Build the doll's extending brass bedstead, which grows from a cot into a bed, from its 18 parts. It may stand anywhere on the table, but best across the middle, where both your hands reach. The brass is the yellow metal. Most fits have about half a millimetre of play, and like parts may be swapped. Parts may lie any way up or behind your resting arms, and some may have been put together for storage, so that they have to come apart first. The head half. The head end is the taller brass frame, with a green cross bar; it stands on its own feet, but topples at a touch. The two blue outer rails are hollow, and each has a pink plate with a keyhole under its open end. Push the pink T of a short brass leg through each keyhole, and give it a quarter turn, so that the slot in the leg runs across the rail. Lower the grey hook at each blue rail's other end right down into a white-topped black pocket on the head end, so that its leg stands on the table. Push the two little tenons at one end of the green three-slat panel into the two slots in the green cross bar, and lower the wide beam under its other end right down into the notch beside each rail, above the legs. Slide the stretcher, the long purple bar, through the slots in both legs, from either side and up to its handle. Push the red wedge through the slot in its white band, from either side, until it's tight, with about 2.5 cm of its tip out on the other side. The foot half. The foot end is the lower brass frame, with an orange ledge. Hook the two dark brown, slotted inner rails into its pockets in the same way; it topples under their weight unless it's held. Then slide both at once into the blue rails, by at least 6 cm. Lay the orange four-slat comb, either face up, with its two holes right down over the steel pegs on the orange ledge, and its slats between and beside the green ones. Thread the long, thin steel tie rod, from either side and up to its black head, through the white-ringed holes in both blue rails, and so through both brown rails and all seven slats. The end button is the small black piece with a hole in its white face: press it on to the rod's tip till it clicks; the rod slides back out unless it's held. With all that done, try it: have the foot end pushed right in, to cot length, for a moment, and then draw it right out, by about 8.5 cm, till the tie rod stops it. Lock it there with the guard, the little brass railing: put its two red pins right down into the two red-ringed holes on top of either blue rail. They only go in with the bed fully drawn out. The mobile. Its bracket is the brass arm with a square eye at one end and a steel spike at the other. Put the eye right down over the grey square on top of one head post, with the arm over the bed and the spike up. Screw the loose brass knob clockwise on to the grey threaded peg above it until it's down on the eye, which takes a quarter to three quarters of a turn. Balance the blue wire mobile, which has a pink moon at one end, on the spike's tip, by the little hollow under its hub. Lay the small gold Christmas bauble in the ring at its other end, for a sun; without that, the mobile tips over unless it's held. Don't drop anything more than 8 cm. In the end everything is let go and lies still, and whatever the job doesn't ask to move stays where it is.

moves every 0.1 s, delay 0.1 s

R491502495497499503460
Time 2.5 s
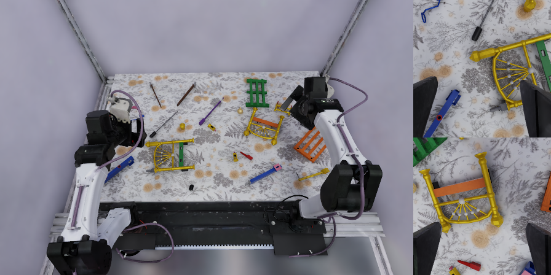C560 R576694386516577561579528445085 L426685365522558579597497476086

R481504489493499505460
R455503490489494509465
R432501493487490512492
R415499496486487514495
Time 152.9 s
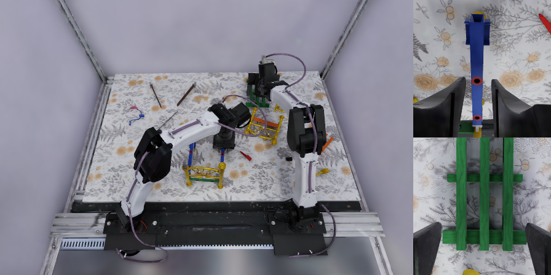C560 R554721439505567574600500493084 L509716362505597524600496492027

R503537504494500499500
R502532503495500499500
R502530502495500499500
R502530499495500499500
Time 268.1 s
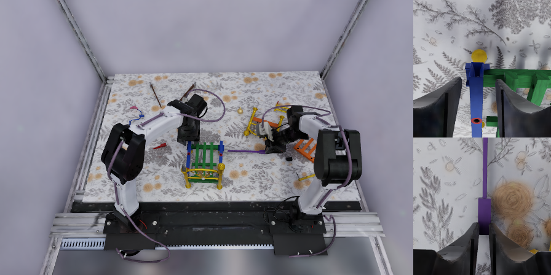C560 R555731366435576502504501600012 L474722373502597524600498498036

hold
L500499500500500500464
L500499500500500500464
L500499500500499500475
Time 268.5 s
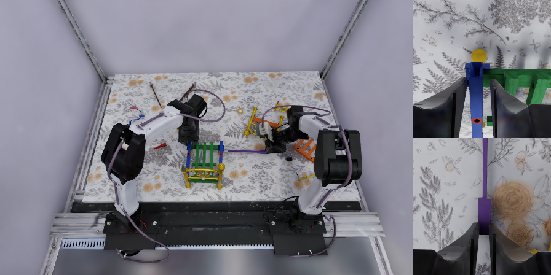C560 R555731366435576502504501600012 L474722373503597524600498497013

L500499499500499500488
L500499499500499500488
L500499499500499500488
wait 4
R498500501
R497500501
R492500501
R486500501
R481500501499500500490
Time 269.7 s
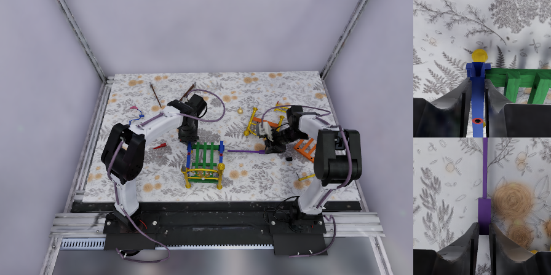C560 R554731366435576502504501600011 L474722373503597524600498497013

R479500501
R476499501
R477500501
R479500501
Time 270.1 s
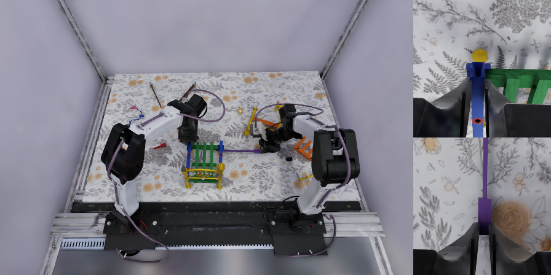C560 R548731367435576501502501600011 L474722373502597524600498498013

R479500500498501501490
R485500500
R486500500
R487500500
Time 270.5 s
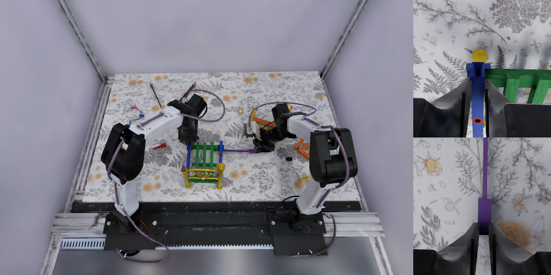C560 R543731367435576500503502600011 L474722373502597524600498498013

R486499500
R488499501
R489500501
R490500501
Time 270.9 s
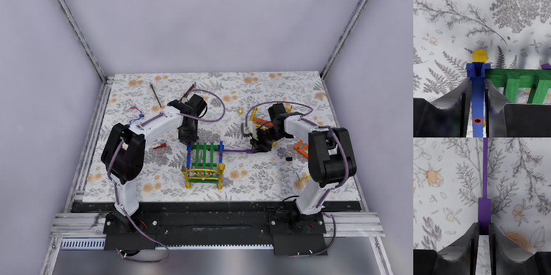C560 R540731367435576500503503600011 L474722373502597524600498498013

R488500501500500501490
R489500501
R491499501
R493499501
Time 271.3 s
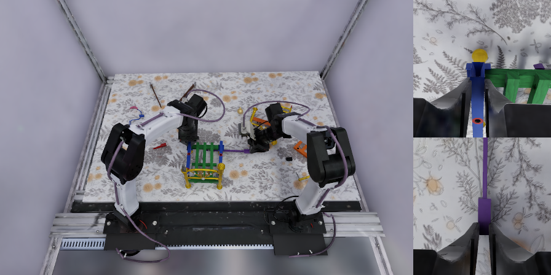C560 R538731367435576500503502600011 L474722373502597524600498498013

R495499501
R495500501
R496500501
R496500501
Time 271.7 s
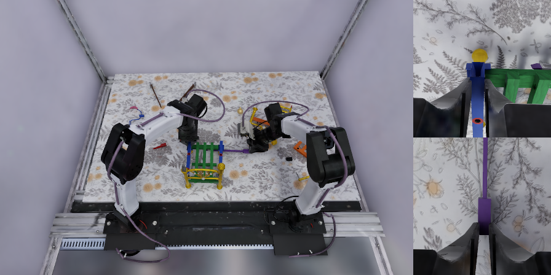C560 R538731367435576500503503600011 L474722373502597524600498498013

R497499501
R498499500
hold
hold
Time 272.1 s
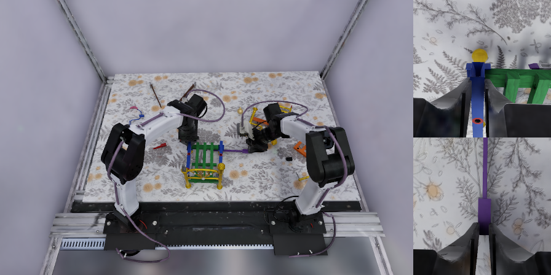C560 R537731367435576500503503600011 L474722373502597524600498498013

hold
R498499500
R497500501
R491500501
R487500501
R483500502
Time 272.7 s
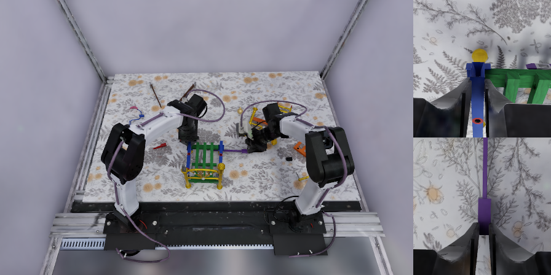C560 R535731367435576500503502600011 L474722373502597524600498498013

R482500502
R487500502
R489500502500500500490
R490500502
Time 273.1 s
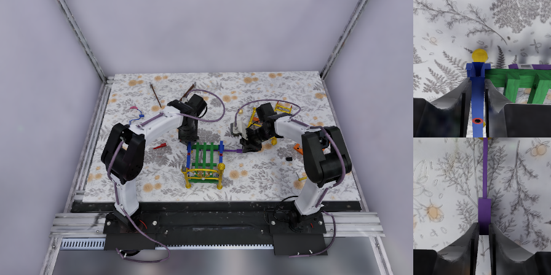C560 R530731368435576500502502600011 L474722373502597524600498498013

R490500502
R492500502
R492500502
R492500502
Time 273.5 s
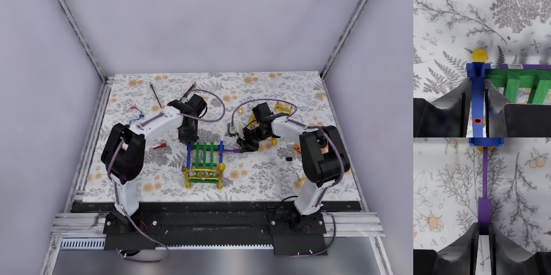C560 R528731368435576500502502600011 L474722373502597524600498498013

R491500502
R493500502
R496500502
R499500502
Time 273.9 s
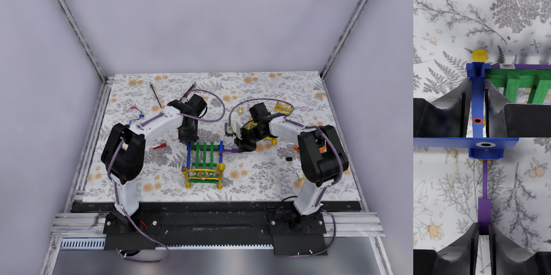C560 R525731368435576500502502600011 L474722373502597524600498498013

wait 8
R499500500
R498500500
R496500500
R494500501
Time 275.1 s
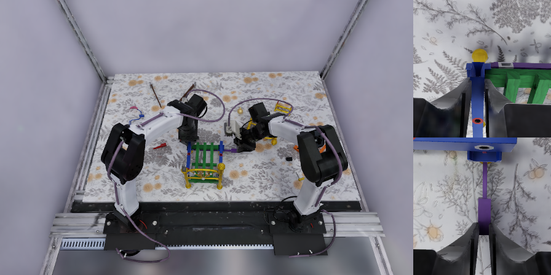C560 R525731368435576500502502600012 L474722373502597524600498498013

R492500501
R490500501
R490500501
R490500501
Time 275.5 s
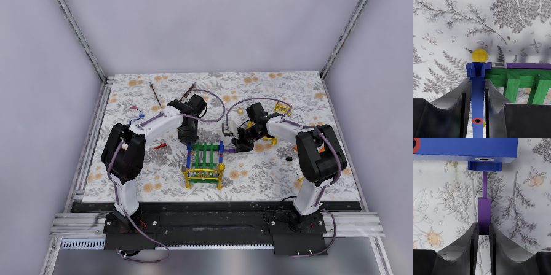C560 R522731368435576500502502600011 L474722373502597524600498498013

R493501501
R494501500
R497501500
hold
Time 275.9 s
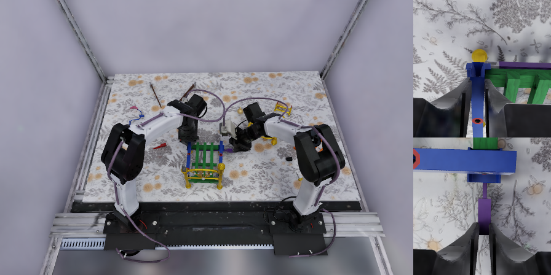C560 R520731368435576500502502600011 L474722373502597524600498498013

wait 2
R498500500
R497500500
R495500500501500500490
R493500500
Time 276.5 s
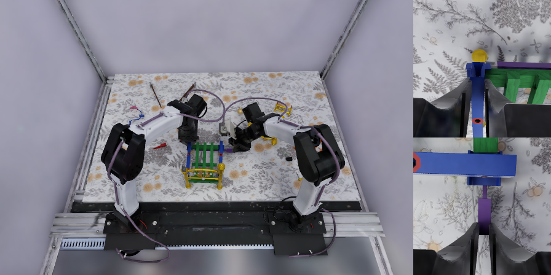C560 R520731368435576500502502600012 L474722373502597524600498498013

R493500501
R492500501
R492500500
R494500500
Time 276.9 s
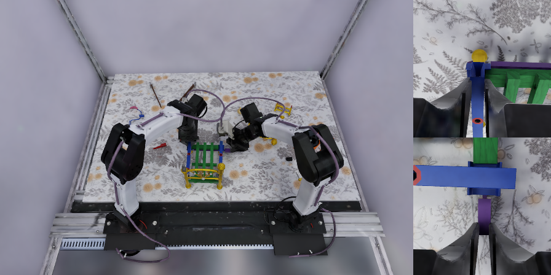C560 R517731369435576501502501600011 L474722373502597524600498498013

R496500500
hold
hold
hold
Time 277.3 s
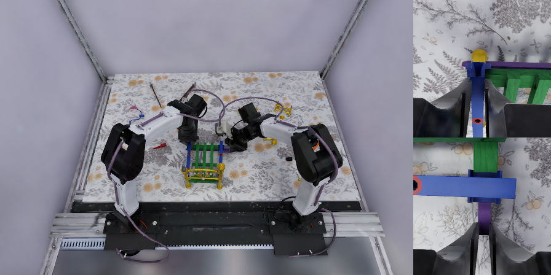C560 R516731369435576501502501600011 L474722373502597524600498498013

hold
R499500500
R498500500
R496500500
R493500501
R493500501
R494500500
R494500500
